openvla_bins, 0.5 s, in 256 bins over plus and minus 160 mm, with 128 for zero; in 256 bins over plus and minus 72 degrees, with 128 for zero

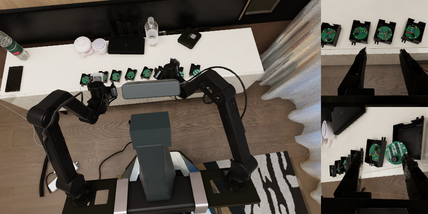R -3 -180 940, -39 -52 76, 72 34 61, 54. L -259 -112 889, -6 -61 79, 100 -8 1, 50. Camera 1073, -1 -30 -95

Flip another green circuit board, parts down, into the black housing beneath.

128 128 129 78 73 197 143 128 128 128 128 128 128 129
